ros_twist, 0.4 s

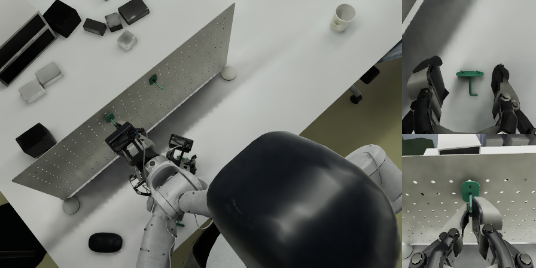R 503 46 330, 99 -1 -17, -1 -100 -1, 3. L 392 -63 53, 44 -58 -69, -85 -52 -10, 61. Camera 140 91 1248, 21 -20 -96, -68 -73 0

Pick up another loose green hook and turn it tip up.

right_twist: {linear: {x: 0.013, y: 0.000, z: -0.001}, angular: {x: 0.02, y: 0.02, z: 0.00}}
right_gripper: {position: 0.000}
left_twist: {linear: {x: 0.001, y: 0.000, z: -0.021}, angular: {x: 0.00, y: 0.00, z: 0.00}}
left_gripper: {position: 0.062}
